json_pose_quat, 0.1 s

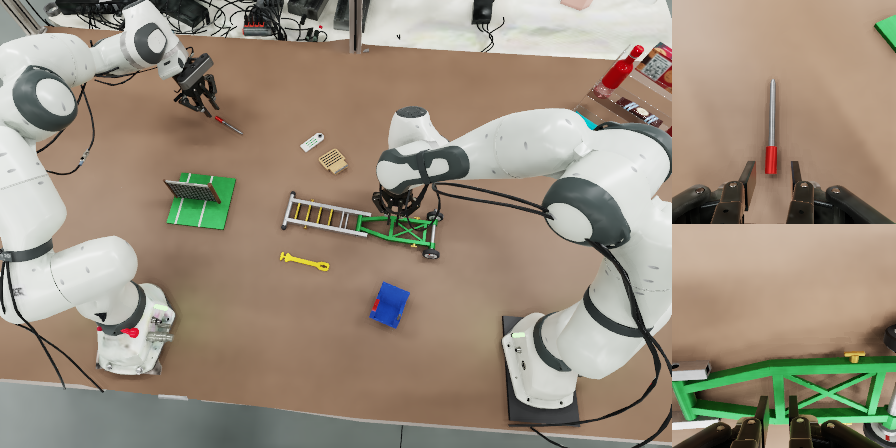R 310 -135 50, -38 -1 -93, -12 -99 6, 19. L 647 450 47, -24 -39 -89, -87 50 2, 33. Camera -186 -4 1162, 39 2 -92, 8 -100 1
{"right": {"position": [0.310, -0.135, 0.050], "rotation": [0.020, 0.979, -0.065, -0.191], "gripper": 0.019}, "left": {"position": [0.647, 0.450, 0.047], "rotation": [0.209, 0.488, -0.840, 0.111], "gripper": 0.033}}

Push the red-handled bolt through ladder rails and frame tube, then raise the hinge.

{"right": {"position": [0.307, -0.136, 0.039], "rotation": [0.024, 0.979, -0.062, -0.193], "gripper": 0.020}, "left": {"position": [0.645, 0.443, 0.031], "rotation": [0.206, 0.489, -0.840, 0.115], "gripper": 0.032}}
